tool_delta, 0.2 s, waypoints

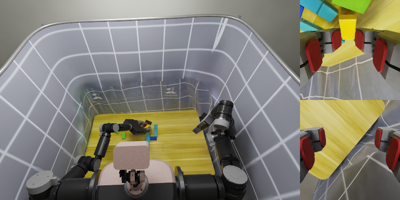R 332 957 555, 0 95 30, 73 -21 65, 105. L -48 1186 682, 47 76 45, -66 -3 75, 28. Camera 1226, -2 77 64, 100 2 0

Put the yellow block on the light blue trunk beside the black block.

R500500500500500500501 L486494503505497505499
